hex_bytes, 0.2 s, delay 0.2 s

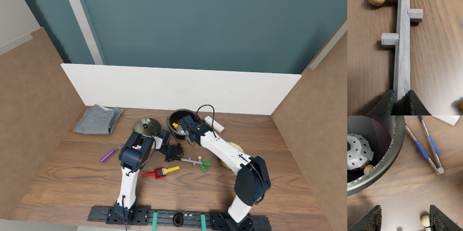R 152 686 463, 26 78 57, 93 -4 -36, 41. L 60 867 403, 75 65 -14, -20 1 -98, 14. Camera 882, 2 74 67, 100 -2 0

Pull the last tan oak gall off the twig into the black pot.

7088588B88217DA7D48A2800800800800800800FFF
